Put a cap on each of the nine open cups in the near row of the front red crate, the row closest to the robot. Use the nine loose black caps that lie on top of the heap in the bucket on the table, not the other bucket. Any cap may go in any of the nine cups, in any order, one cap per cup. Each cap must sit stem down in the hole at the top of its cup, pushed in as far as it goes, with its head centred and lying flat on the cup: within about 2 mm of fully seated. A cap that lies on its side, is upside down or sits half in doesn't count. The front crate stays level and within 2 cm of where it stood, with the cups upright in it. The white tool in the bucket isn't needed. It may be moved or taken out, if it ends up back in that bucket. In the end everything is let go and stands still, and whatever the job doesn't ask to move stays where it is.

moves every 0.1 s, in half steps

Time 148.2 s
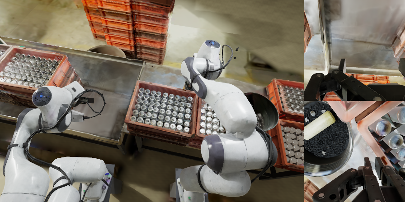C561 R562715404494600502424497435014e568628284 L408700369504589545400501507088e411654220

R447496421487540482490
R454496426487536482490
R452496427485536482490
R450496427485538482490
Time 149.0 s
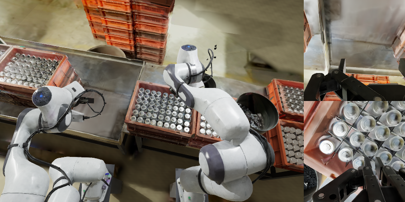C561 R542717386502599485407496464014e565628280 L408700369504589545400501507088e411654220

R449498433484536486490
R442498430484538488490
R441498434485536492490
R437500433483536495490
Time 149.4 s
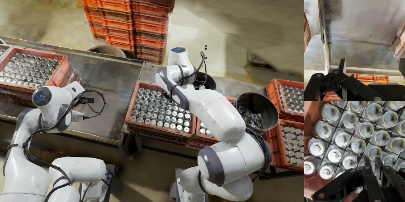C561 R532717377503597477402498479014e564628280 L408700369504589545400501507088e411654220

R434502431481536495490
R432504430481538495490
R428504432481536495490
R428506432481536495490
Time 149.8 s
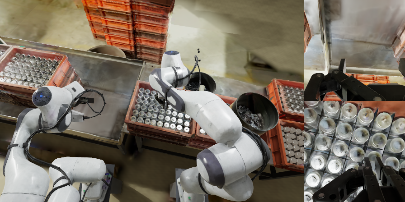C561 R521718367499595468400497495014e563628279 L408700369504589545400501507088e411654220

R428506432481534495490
R445506448485528494490
R453508449487526496490
R460510450487524496490
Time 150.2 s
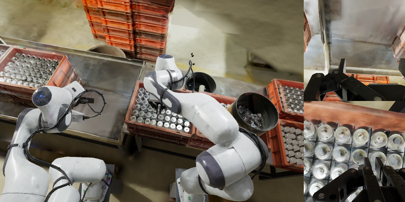C561 R512720359494592461400497508014e562628279 L408700369504589545400501507088e411654220

R464510451489522498490
R468510454491520495490
R476506463493516497490
R485504468495514497490
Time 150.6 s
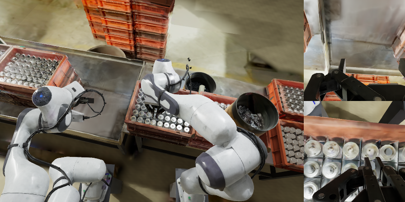C561 R507722354492590457401498514014e561628279 L408700369504589545400501507088e411654220

R489504471497512496490
R494504473499512496490
R494504475499512496490
R494504475499512496490
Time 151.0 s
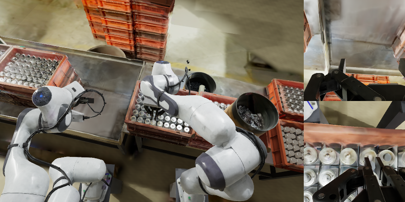C561 R505724351491589455401498516014e561628279 L408700369504589545400501507088e411654220

R496502474502512498490
R496502474502512498490
R499498478502510498490
R501494482503510495490
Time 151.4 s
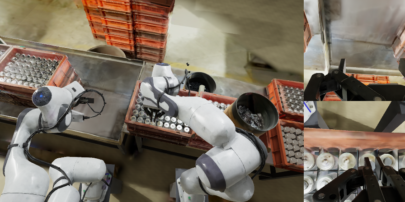C561 R504725349489588454402498518014e561628278 L408700369504589545400501507088e411654220

R502492488503508495490
R500492490503508495490
R500492490504508497490
R500494490504508497490
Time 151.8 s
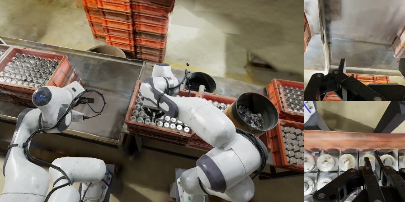C561 R504725349489588454402499520014e562628277 L408700369504589545400501507088e411654220

R500494490504506497490
R503494491
R503496495
hold
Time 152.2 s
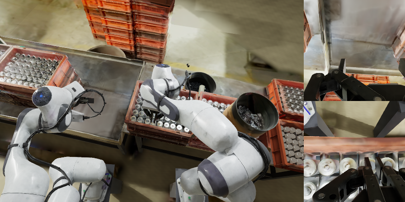C561 R504724347490589456402499522014e562628274 L408700369504589545400501507088e411654220

R503502504
R501502504
R499502504
R496502503
R496502503
R496502503
R496502503
R499502504
R499502504
R498506502
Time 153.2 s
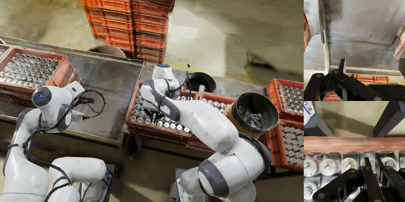C561 R505724347489589456402499522014e563627274 L408700369504589545400501507088e411654220

R500510502498498498490
R500514500496498499490
R500518500494498499490
R500514500
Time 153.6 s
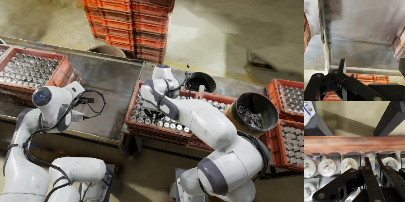C561 R505726347490588454402500522014e562628276 L408700369504589545400501507088e411654220

R500508502
hold
hold
hold
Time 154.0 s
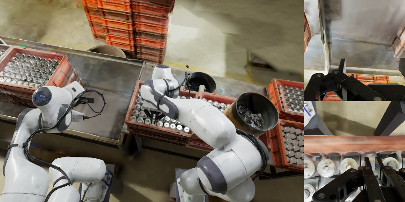C561 R505727347490588453402500522014e562628276 L408700369504589545400501507088e411654220

R500500502500498500514
R500500502500498500511
R500500502500498500511
hold
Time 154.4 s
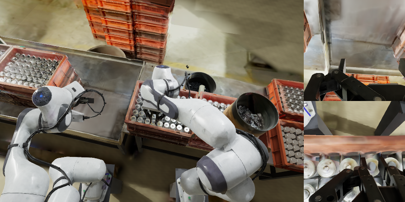C561 R505727347490588453402500522025e562628277 L408700369504589545400501507088e411654220

hold
hold
hold
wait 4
R512472514500506498500
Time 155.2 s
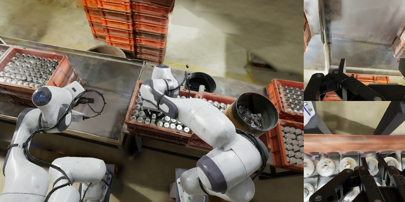C561 R505726347490588453402500522024e562628277 L408700369504589545400501507088e411654220

R523444529502514498500
R544442548502524498506
R562452561501532496506
R575466563501536496506
